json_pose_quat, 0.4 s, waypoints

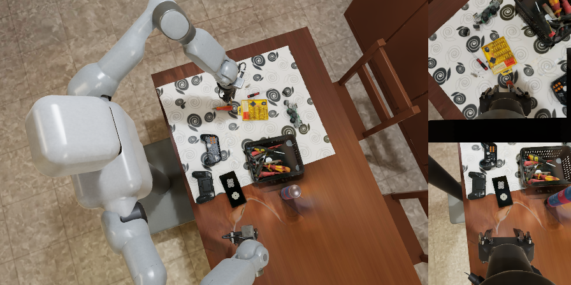R 342 -384 121, 3 20 -98, 99 -15 0, 70. L 510 191 56, 15 -11 -98, -67 -74 -2, 31. Camera 258 -273 1454, 7 21 -98, 95 -33 0
{"right": {"position": [0.342, -0.384, 0.121], "rotation": [0.066, -0.755, -0.648, -0.077], "gripper": 0.070}, "left": {"position": [0.510, 0.191, 0.056], "rotation": [0.024, 0.929, -0.357, 0.090], "gripper": 0.031}}

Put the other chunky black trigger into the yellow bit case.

{"left": {"position": [0.358, 0.234, 0.050], "rotation": [0.040, 0.848, -0.525, 0.064]}}
